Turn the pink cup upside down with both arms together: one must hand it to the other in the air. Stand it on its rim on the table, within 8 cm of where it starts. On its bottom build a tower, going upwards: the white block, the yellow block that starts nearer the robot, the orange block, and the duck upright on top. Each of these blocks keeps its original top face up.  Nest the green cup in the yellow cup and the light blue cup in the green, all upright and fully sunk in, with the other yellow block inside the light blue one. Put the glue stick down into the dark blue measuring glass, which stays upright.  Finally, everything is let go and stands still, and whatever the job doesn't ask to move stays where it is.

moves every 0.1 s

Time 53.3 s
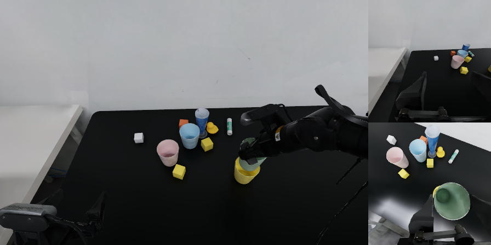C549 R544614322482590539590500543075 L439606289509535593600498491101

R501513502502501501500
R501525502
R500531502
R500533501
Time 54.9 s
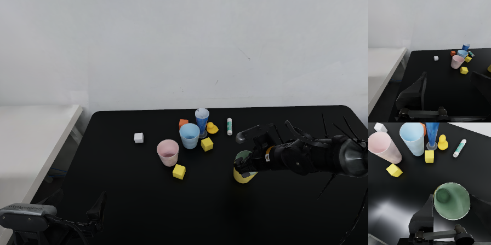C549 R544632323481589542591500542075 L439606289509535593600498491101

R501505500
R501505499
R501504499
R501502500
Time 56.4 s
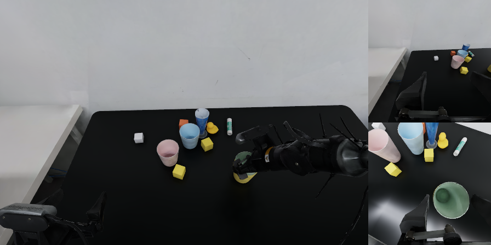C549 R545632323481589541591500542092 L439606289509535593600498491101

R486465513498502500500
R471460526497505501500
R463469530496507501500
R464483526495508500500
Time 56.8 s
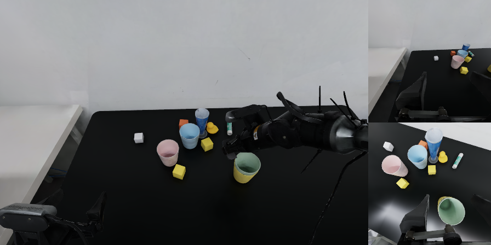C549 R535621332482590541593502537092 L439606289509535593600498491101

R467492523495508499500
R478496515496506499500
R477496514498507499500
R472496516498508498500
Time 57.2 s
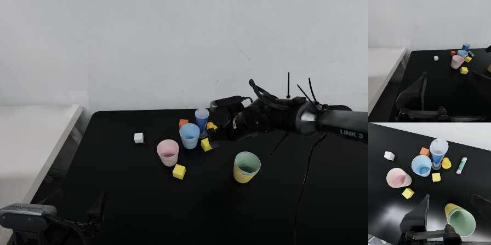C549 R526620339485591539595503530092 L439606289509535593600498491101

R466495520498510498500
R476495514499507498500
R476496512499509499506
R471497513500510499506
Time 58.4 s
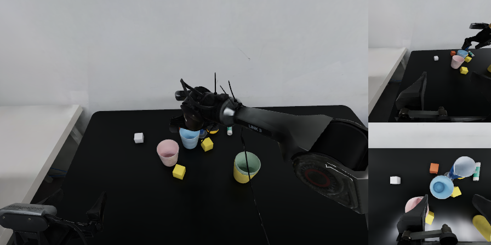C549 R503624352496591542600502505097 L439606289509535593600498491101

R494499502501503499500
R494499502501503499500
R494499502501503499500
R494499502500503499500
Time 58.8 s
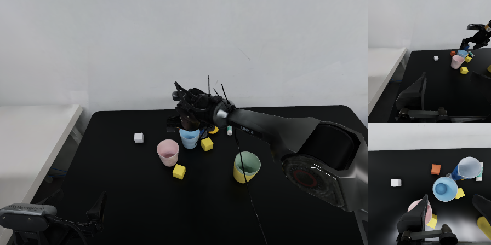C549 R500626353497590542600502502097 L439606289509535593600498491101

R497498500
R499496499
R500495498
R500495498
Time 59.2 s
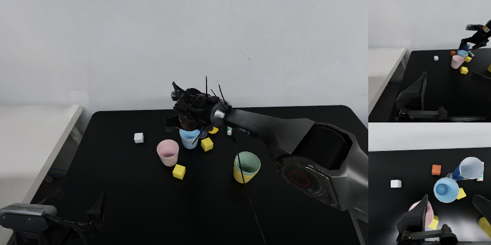C549 R500626353498591542600502501097 L439606289509535593600498491101

R500495498
R500495498
R500496498
R501497499
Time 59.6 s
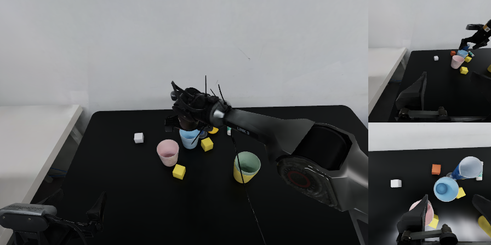C549 R500625353498591542600502501097 L439606289509535593600498491101

R501498500
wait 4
R500509505
R500517509501500499500
R500522511
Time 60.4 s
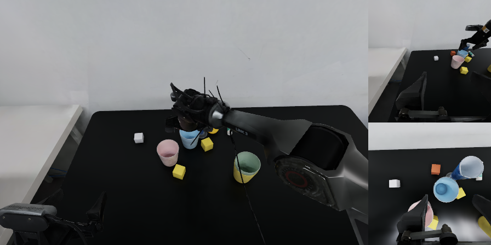C549 R500628353500591542600500501097 L439606289509535593600498491101

R499519509
R499516509
R499513510
R499513511
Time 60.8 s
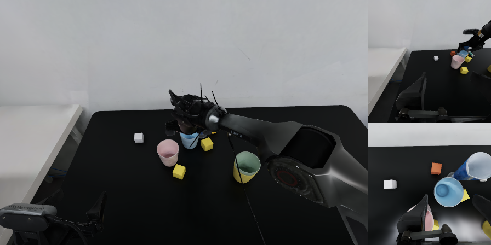C549 R500632355501591542600499501097 L439606289509535593600498491101

R500513510
R500512509
R500511509
R499510509
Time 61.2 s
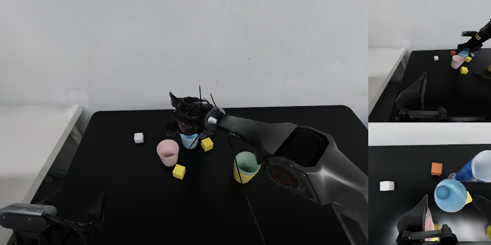C549 R500635356501591542600499501097 L439606289509535593600498491101

R500510508
R500508507
R500505506
R500504505
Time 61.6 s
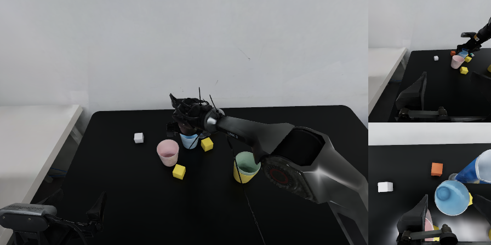C549 R500637357501591542600499501097 L439606289509535593600498491101

R500503505
R500503504
R500503504
R500503504500500501472
R500503502500500500472
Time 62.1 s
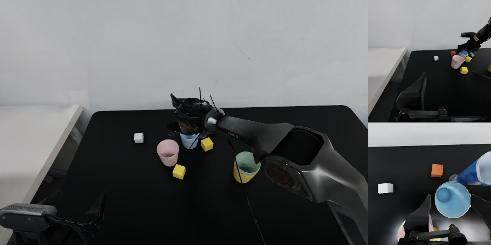C549 R500637358500590543600500500080 L439606289509535593600498491101

R500502501500500500485
R499501499500500500495
R499501499500500500495
R500501499500500500495
R499486495500500500504
R498470491
R509453484499498500500
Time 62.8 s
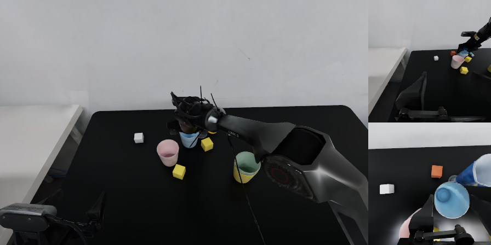C549 R500634358500590543600500500075 L439606289509535593600498491101

R518440477499496500500
R530440470498494500500
R537447465497493499500
R539461466497494499500
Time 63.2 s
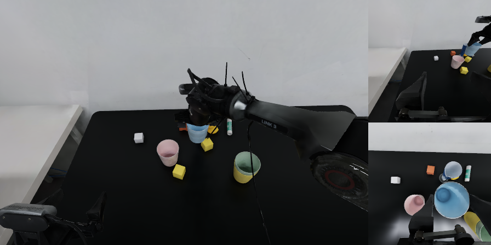C549 R509615349497590542600500507075 L439606289509535593600498491101

R537471469497494499500
R533477471498495500500
R521484480499496500500
R520486480500496501500
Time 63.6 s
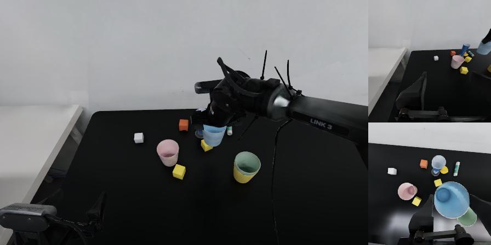C549 R519608341496591540599499512075 L439606289509535593600498491101

R524487477499495501500
R530486473499494501500
R522488480499495501500
R522491480500494502500
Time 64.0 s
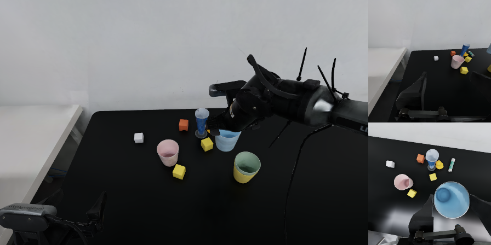C549 R527605334495592539599499517075 L439606289509535593600498491101

R525494477500493502500
R528495475500493501500
R522495480501494501500
R517501486501494501500
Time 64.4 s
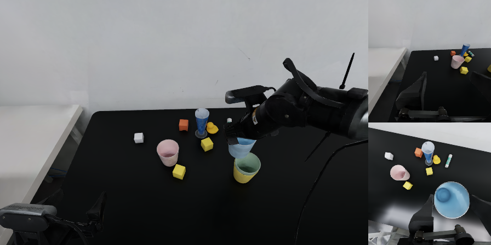C549 R537604327492592539597499524075 L439606289509535593600498491101

R514506490501494502500
R512509492501494502500
R510507494501495502500
R507505495502496502500
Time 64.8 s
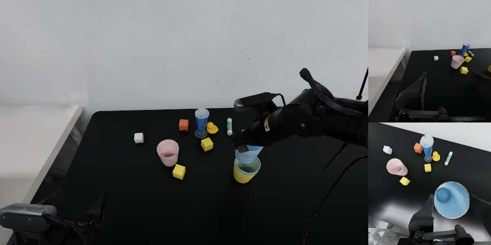C549 R541607325489591539595499530075 L439606289509535593600498491101

R505503495502497502500
R505503496501497502500
R505503496501497501500
R505503496
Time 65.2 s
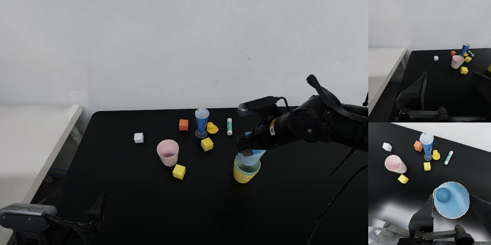C549 R543609324488591539594499533075 L439606289509535593600498491101

R504502496
R502499497
R500498498
R499497498
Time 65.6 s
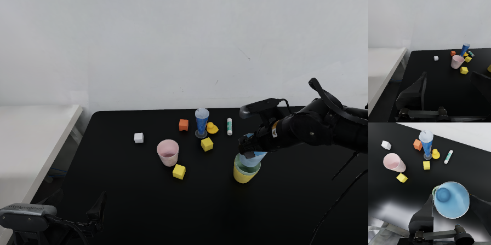C549 R544610324488591540594498534075 L439606289509535593600498491101

R499497498
R499498498
R499498499
hold
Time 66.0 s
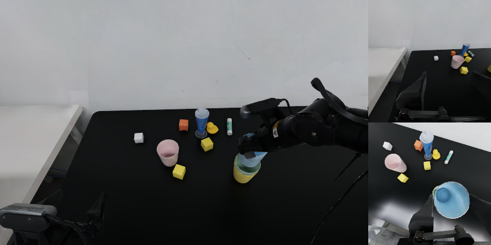C549 R544610323487591540594499534075 L439606289509535593600498491101

hold
hold
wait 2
R500507500501499501500
R500513499
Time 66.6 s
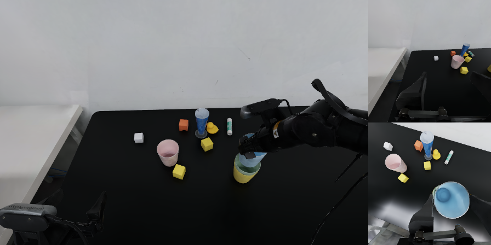C549 R544610323486591540594499534075 L439606289509535593600498491101

R500524499
R500529500
R500531501
R500522502
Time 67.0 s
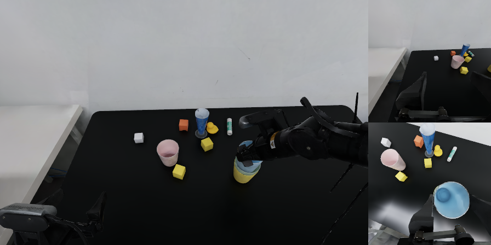C549 R544618322484590541594501535075 L439606289509535593600498491101

R500518502
R501517502
R501517501
R501516501
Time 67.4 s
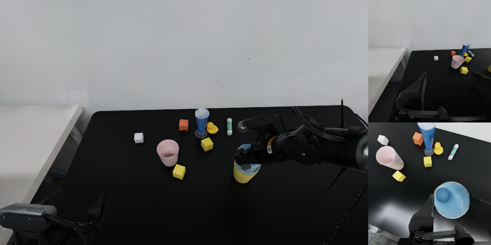C549 R544623323484590541594501535075 L439606289509535593600498491101

R501514501
R501513500
R501513500
R501513500
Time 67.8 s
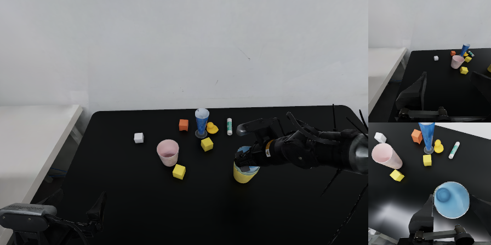C549 R544626323484590541594501535075 L439606289509535593600498491101

R501511500
R501508500
R500506500
R500505500
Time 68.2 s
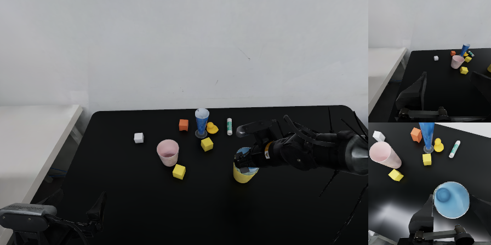C549 R544627323484590541594501534075 L439606289509535593600498491101

R500504500
R500503500
hold
hold
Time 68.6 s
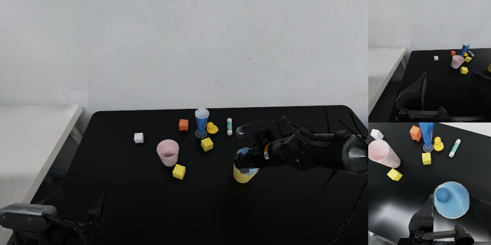C549 R544628323485590541594500534075 L439606289509535593600498491101

hold
R500500500500500500518
R500500500500500500518
R500500500500500500510
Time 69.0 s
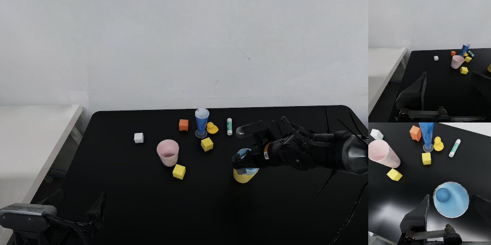C549 R544628323485590541594500534091 L439606289509535593600498491101

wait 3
R500490500
R500479500
R491475510
R481477520501499501500
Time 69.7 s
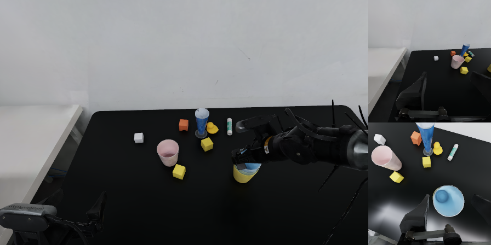C549 R543623326485589542594500534092 L439606289509535593600498491101

R480484519
R478499519500497500500
R476511520499497499500
R474516523500497499500
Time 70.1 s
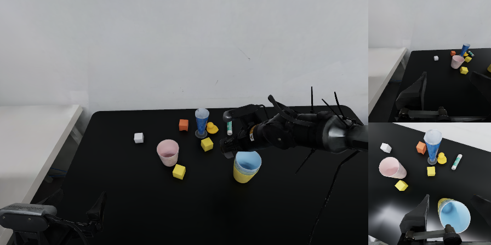C549 R535623333484589542593500537092 L439606289509535593600498491101

R472517524500497501494
R471517525502497501494
R472515523502497502489
R479510516502498501491
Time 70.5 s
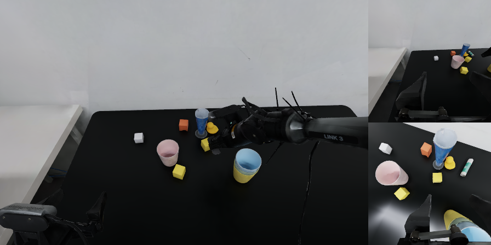C549 R527630340482589542592500540081 L439606289509535593600498491101

R484510513502498501489
R487510512501499501489
R488510511501499501489
R489508510501499501493
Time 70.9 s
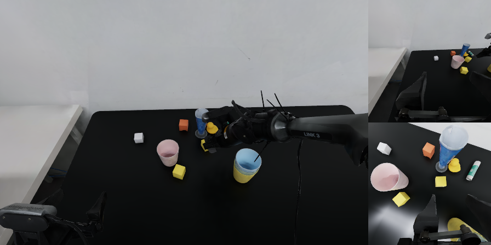C549 R523635344482589542591500541065 L439606289509535593600498491101

R491506508
R492504507
R493503506
R493503506
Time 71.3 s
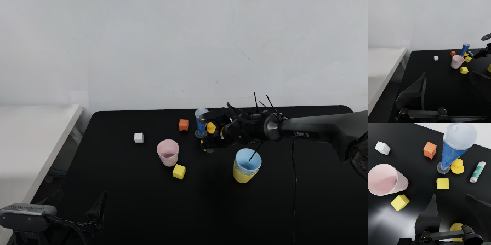C549 R522637345481589542591500541064 L439606289509535593600498491101

R492503507
R493502506501499501500
R495500504
R496498503
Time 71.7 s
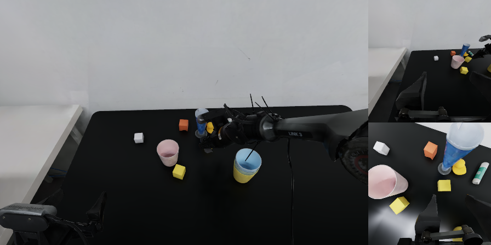C549 R520639347481589542591500541064 L439606289509535593600498491101

R497497502
R497497502
R497497502
R497497502
R498498501
R498499500
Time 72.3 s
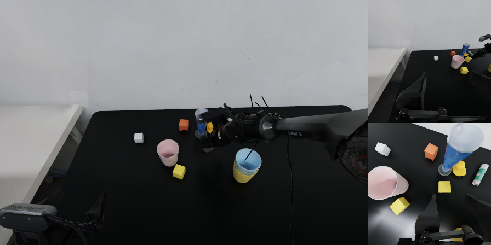C549 R520638347480588543591500542064 L439606289509535593600498491101

R499499500
hold
hold
hold
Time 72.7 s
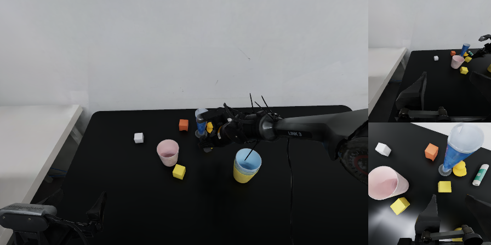C549 R520638347480588543591500542064 L439606289509535593600498491101

R497509505
R495517509
R495521510
R498515507
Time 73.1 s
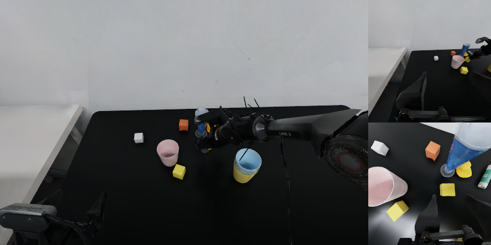C549 R518643349480588542591501542064 L439606289509535593600498491101

R499512506
R499510507
R499511507
R500510506
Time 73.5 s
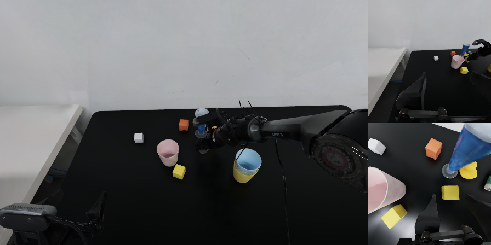C549 R516647351480588542591501542064 L439606289509535593600498491101

R500509506
R500508505
R500508506
R501507505
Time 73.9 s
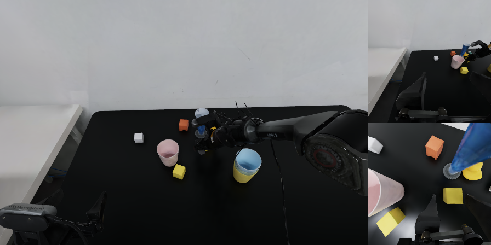C549 R516650352479588542591501542064 L439606289509535593600498491101

R502505504
R503502503
R503501502
R503500502
